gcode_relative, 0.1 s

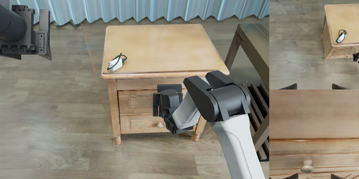R 527 -145 218, 90 -6 -43, -5 -100 5, 69. L 348 249 626, 71 -4 -70, -5 -100 0, 74. Camera -99 13 928, 73 -2 -69, -3 -100 0

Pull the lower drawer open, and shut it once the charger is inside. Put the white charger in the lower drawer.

T1 G91 G1 X-13.3 Y-1.9 Z-8.1 A-0.2 B0.1 C-0.2 S70.3
T2 G91 G1 X21.8 Y-14.3 Z-10.4 A0.0 B-0.3 C-4.9 S74.0
